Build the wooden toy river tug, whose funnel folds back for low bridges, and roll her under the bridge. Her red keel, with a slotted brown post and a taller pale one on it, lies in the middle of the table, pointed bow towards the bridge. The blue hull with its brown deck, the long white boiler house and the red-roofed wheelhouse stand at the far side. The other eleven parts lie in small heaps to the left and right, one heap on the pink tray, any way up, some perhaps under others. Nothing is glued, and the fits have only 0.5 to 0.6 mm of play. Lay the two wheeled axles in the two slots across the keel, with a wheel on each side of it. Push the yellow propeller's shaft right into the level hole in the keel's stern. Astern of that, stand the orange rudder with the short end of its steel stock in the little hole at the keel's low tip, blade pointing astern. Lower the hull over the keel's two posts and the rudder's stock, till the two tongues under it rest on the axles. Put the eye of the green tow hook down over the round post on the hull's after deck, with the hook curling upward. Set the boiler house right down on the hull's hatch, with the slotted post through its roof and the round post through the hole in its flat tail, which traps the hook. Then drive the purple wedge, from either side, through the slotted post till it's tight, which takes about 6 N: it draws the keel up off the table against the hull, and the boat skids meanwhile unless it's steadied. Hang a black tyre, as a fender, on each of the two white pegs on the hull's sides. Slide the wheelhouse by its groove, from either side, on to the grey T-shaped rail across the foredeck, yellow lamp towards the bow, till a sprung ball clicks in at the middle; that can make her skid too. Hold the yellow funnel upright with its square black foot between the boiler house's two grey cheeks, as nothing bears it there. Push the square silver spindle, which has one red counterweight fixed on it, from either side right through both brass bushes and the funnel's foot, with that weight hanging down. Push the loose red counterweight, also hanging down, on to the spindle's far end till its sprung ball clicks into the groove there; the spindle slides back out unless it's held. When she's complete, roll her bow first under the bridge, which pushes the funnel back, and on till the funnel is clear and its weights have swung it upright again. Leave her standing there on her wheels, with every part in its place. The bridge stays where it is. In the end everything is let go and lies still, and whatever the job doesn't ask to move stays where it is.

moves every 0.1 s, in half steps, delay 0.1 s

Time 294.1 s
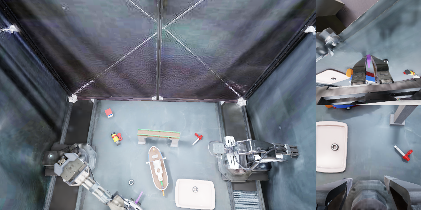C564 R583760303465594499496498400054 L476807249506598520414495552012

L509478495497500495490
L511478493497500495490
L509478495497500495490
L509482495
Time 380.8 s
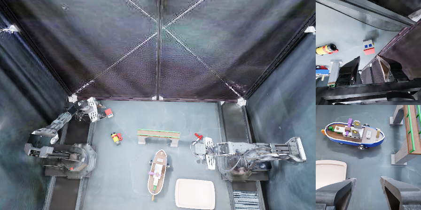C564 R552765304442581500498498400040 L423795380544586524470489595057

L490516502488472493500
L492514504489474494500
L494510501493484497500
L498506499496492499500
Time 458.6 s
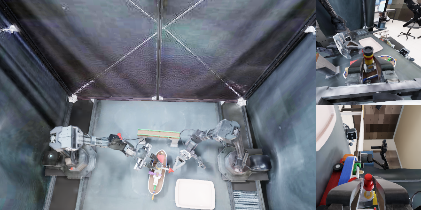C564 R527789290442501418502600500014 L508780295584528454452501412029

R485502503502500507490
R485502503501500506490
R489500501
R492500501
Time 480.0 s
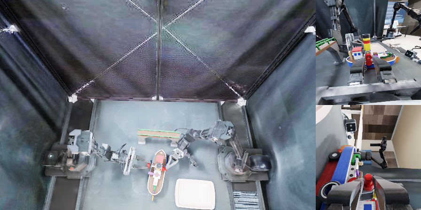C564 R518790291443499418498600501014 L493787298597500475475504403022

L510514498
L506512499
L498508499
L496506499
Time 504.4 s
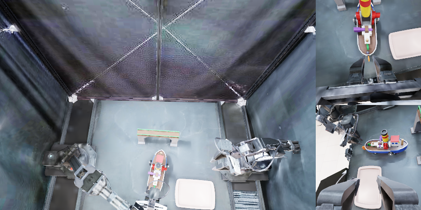C564 R565732288430568477501469405028 L498790260512582555598500478023

R502512558528510510500
R501514552525510507500
R500514544519506505500
R499512533513506503500
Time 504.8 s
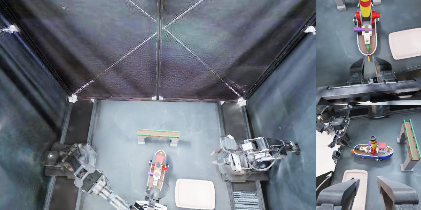C564 R566732296425565488502485401028 L498790260512582555598500478023

R498514532510510500500
R500512523510506500500
R501512521512504502500
R500512523512504502500
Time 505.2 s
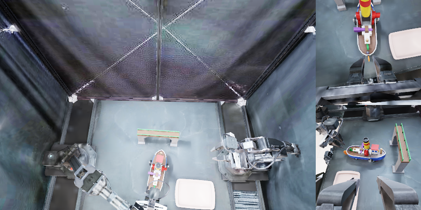C564 R567732300423564495499491400028 L498790260512582555598500478023

R500512523512504502500
R500512523509506502500
R499512517506506499500
R497512513
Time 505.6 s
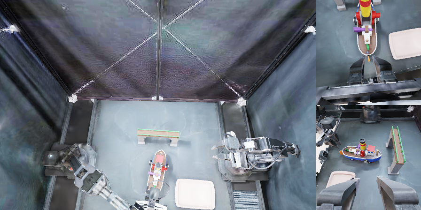C564 R567733302422563498500497400028 L498790260512582555598500478023

R497512510
R497512507
R497512507
R495508506
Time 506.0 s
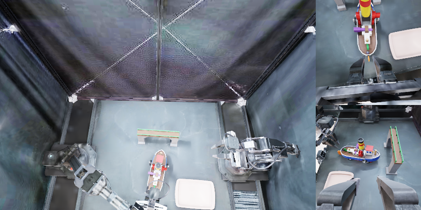C564 R567733303422563500499498400028 L498790260512582555598500478023

R496506505
R497504503
hold
hold
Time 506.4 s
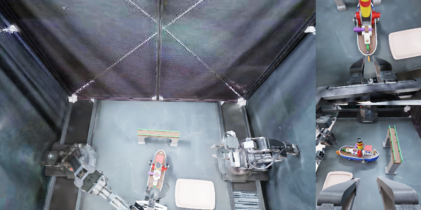C564 R567734304422563501497498400028 L498790260512582555598500478023

hold
hold
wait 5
L502512507
L501520514
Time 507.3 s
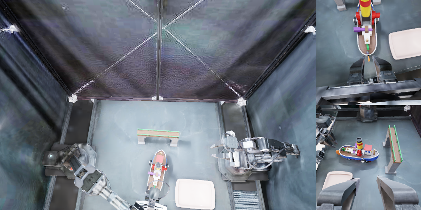C564 R567734304423563501497498400028 L498791260512582555598500478023

L501518514
L501514514
L505514517
L505514519
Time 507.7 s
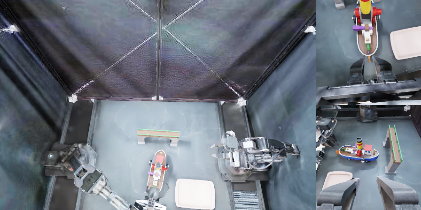C564 R567734304423563501497498400028 L498794260512582555597501477023

L506510518
L506510518
L506510518
L505512519
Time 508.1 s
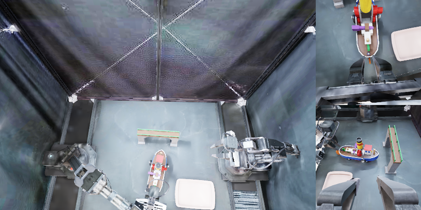C564 R567734304423563501497498400028 L498796262512583555597501477023

L506510518
L506506515
L504502514
L504500511
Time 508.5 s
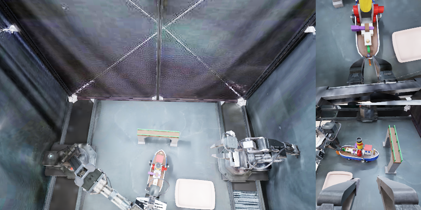C564 R567734304423563501497498400028 L499798263513583555597501477023

L504500511
L504500511
L504500511
L504500508
L503500505
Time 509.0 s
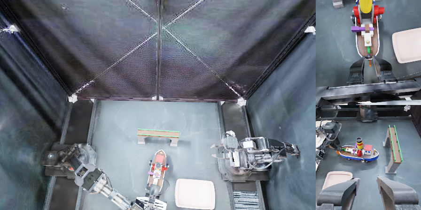C564 R567734304423563501497498400028 L499798264512582555597500478023

hold
hold
hold
L498500499500502500476
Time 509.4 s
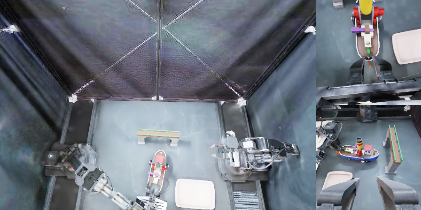C564 R567734304423563501497498400028 L499798265512582555598500478023

L498500499500502500476
L500500500500500500490
L500500497500500500493
L500500500500500500493
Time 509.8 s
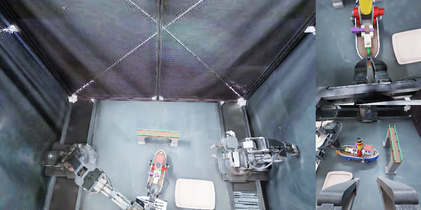C564 R567734304423563501497498400028 L499798265512582555598500478007

L500498500500500500493
L508500506500496500493
L517502514500490500493
L530502524498484499493
L535508536500480500493
L542506547502474501493
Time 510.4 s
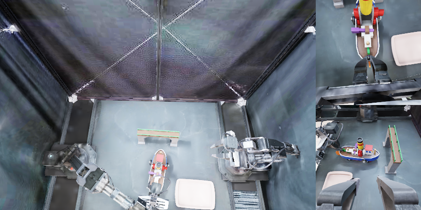C564 R567734304423563501497498400028 L501797266510583555598500483007

L545506552502472501493
L544508556502470501493
L542506557501472498493
L530506555501478498493
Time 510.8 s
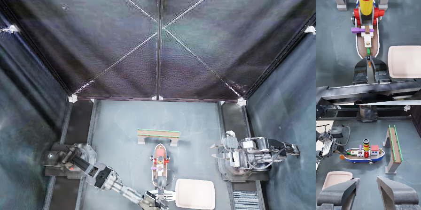C564 R567734304423563501497498400028 L508797274501583556600500498007

L520504552500486500493
L512506543502492501493
L508506535
L503506528
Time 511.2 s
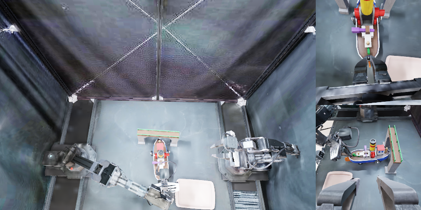C564 R567734304423563501497498400028 L511797281496583556600500507007

L501504527
L501500527
L502500532
L501500534
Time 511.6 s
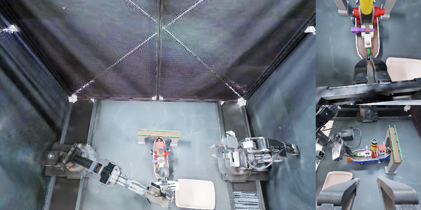C564 R567734304423563501497498400028 L511798283497583556600500506007

L501500534
L500500531
L502500523
L502500517
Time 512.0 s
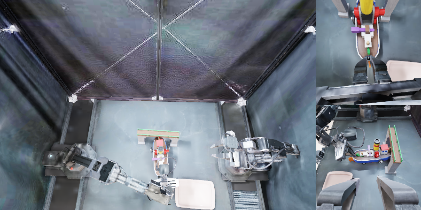C564 R567734304423563501497498400028 L511798286497583556600500507007

L501500514
L501500514
L501500514
L503500513
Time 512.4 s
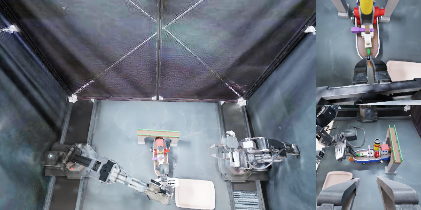C564 R567734304423563501497498400028 L511798287497583556600500507007

L501500511
L503500513
L501500508
L501500506
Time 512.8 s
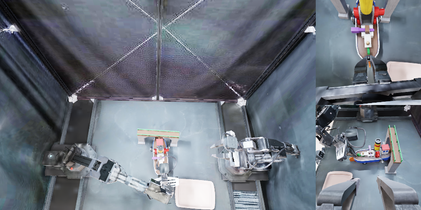C564 R567734304423563501497498400028 L511798288496583556600500507007

L502500504
hold
hold
hold
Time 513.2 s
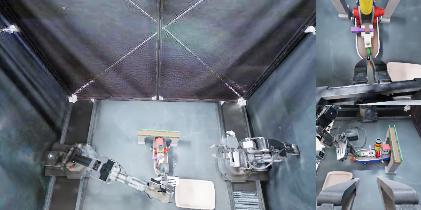C564 R567734304423563501497498400028 L511798288496582556600500507007

hold
hold
L500500510
L498500524
L496498543
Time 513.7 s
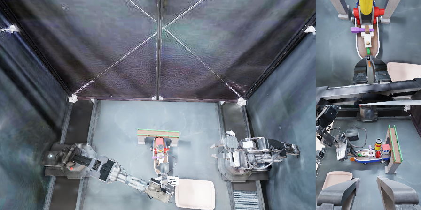C564 R567734304423563501497498400028 L511798289496582557600500507007

L496498556
L494500562
L493500559
L493500553
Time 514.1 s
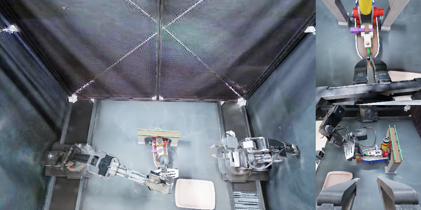C564 R567734304423563501497498400028 L511798299496582557600500508007

L491500549
L491500549
L491500549
L493500551
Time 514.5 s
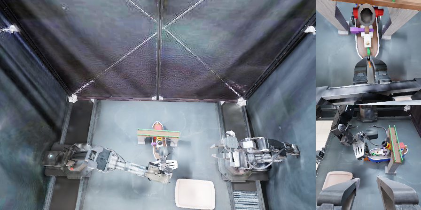C564 R567734304423563501497498400028 L510798310496582557600499508007

L494500549
L494498549
L492500548
L494500546
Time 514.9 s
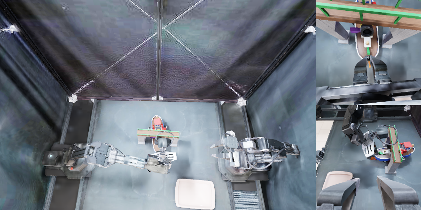C564 R567734304423563501497498400028 L509798321496582557600500508007

L494500542
L496500530
L496500520
L497500513
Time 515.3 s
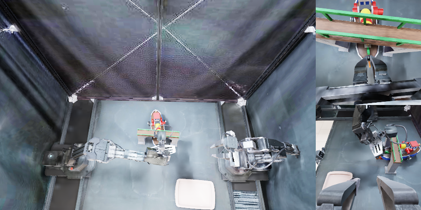C564 R567734304423563501497498400028 L508798330496582557600500509007

L497500510
L498498509
L498500506
L498500506
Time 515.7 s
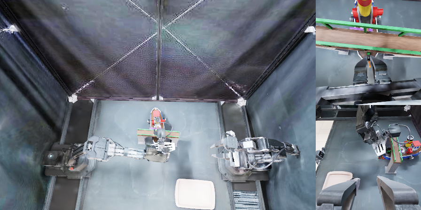C564 R567734304423563501497498400028 L508798333496582557600499508007

L499498504
L499500507
L501498506
hold
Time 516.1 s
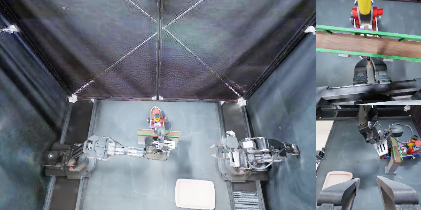C564 R567734304423563501497498400028 L508798335496582557600500508007

hold
L499500494
L501500493
L501500493
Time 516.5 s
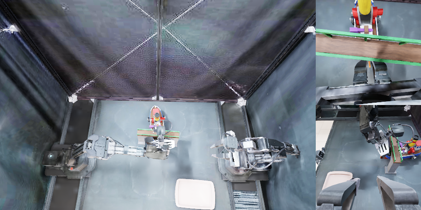C564 R567734304423563501497498400028 L507798336496582557600500508007

L501500493
L501500493
L501500493
L501498493
L501500493
L501500493
L501500496
L501500496
L501500496
hold
L500500497497500500516
L501500498498500499516
L500498500500500500512
hold
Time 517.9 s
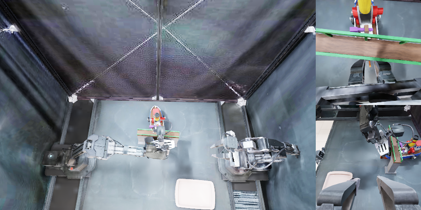C564 R567734304423563501497498400028 L507798336496583556600500508021

hold
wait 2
L502492494
L502484488
L505468478
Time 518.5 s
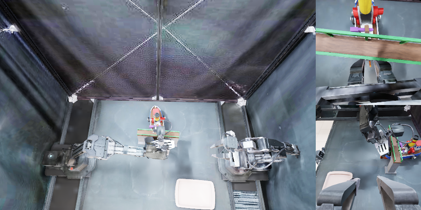C564 R567734304423563501497498400028 L507798336495582556600500508022

L507454469
L506446464
L507438462
L506434464498500499540
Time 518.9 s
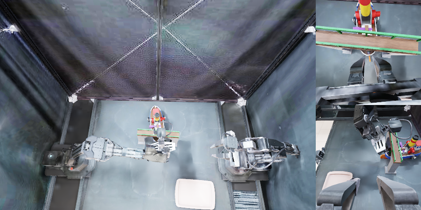C564 R567734304423563501497498400028 L507790331495582557600501507022

L506430464498498499540
L506430464498498499528
L506428464498500499509
L506432464
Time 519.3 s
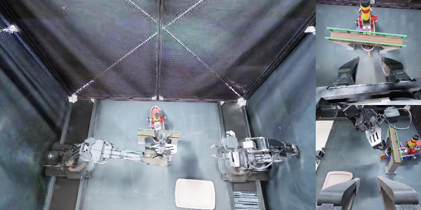C564 R567734304423563501497498400028 L508779325495582557600501508063

L504434467
L504458480
L503480490
L503496500
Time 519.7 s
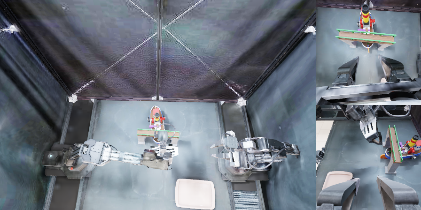C564 R567734304423563501497498400028 L508769320496582556600500507064

hold
L503502503
L503502503
L503502503
hold
L500504503
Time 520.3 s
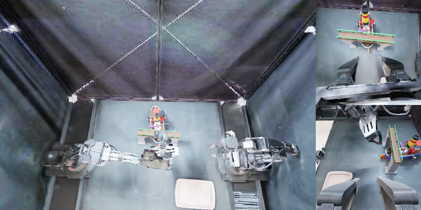C564 R567734304423563501497498400028 L509768319496583556600500507064

L500504500
L500504500
L500504500
L500504500
L500504500
L500504500
L499504502
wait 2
L520478498496502492500
L540454499492506481500
L541450500491508480500
L542446506491510480500
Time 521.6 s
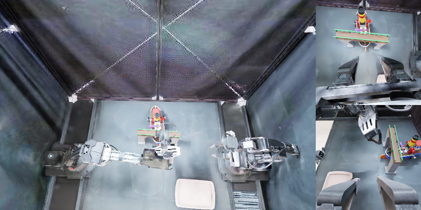C564 R567734304423563501497498400028 L513764318502584554600494505064

L544436510489512478500
L539440509491512480500
L534444515487520484500
L533446519486530489500
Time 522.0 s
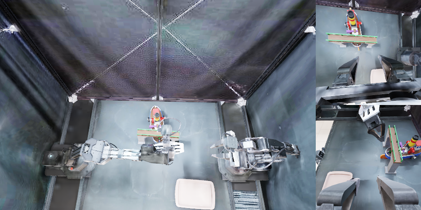C564 R567734304423563501497498400028 L519754319516586548599483497064

L527446527486536491500
L520448532488536493500
L506460531490538497460
L495464529490538500460
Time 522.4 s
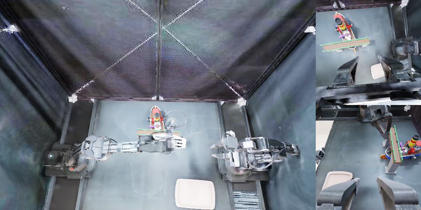C564 R567734304423563501497498400028 L524748323527589536595481475057

R492504507501500496478 L485464529492540501460
R485508516502500494478 L479468529492538501475
R475508528502502491490 L476474527492538501488
R469504532502502491500 L473478527492540501500
